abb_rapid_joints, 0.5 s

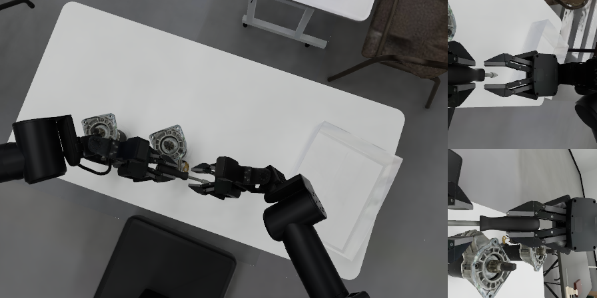R joints -64 -43 83 -89 -50 12 59, 420 -22 226, -26 82 -50, 96 21 -17, 34. L joints -64 56 -73 -115 65 40 -28, 413 43 263, 6 -78 -62, -96 -21 16, 23. Camera 430 -98 1156, 9 4 -99, 36 -93 0
T_ROB_R: MoveAbsJ [-64.3,-42.8,82.5,-88.8,-50.4,12.2,58.9], vmax, fine, tool0;
T_ROB_R: g_MoveTo 34.4;
T_ROB_L: MoveAbsJ [-63.6,56.3,-72.7,-115.0,65.1,40.2,-28.1], vmax, fine, tool0;
T_ROB_L: g_MoveTo 23.2;

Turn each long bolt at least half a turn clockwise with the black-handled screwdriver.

T_ROB_R: MoveAbsJ [-66.0,-46.4,81.4,-88.2,-51.1,11.6,63.5], vmax, fine, tool0;
T_ROB_R: g_MoveTo 35.0;
T_ROB_L: MoveAbsJ [-64.0,56.1,-72.6,-115.0,65.2,40.6,-28.1], vmax, fine, tool0;
T_ROB_L: g_MoveTo 0.0;
